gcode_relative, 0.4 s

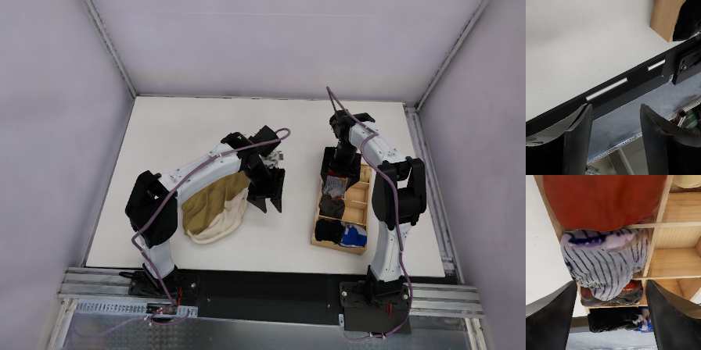R 328 -204 81, -4 -1 -100, -18 -98 2, 62. L 213 -2 145, -8 -43 -90, -13 -89 44, 40. Camera -168 7 973, 50 3 -87, 5 -100 0

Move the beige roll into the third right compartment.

T1 G91 G1 X10.5 Y-12.4 Z13.4 A0.6 B-0.3 C11.8 S62.2
T2 G91 G1 X0.0 Y0.0 Z0.0 A0.0 B0.0 C0.0 S40.3
